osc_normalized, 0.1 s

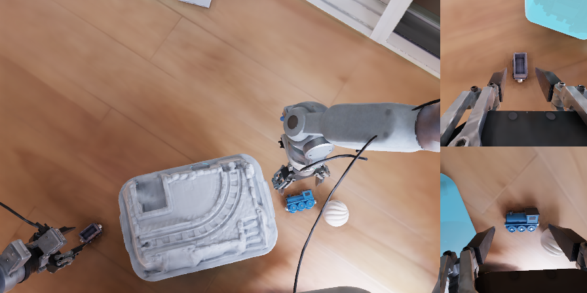R 328 -162 68, -25 -2 -97, 11 -99 -1, 83. L 287 355 68, 32 -53 -78, -85 -52 0, 44. Camera 117 53 1445, 24 -3 -97, -14 -99 0

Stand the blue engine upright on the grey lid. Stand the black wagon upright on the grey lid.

[-0.001, 0.003, -0.034, -0.011, 0.021, -0.005, -0.62, 0.011, -0.001, -0.023, 0.000, 0.000, 0.000, 0.12]
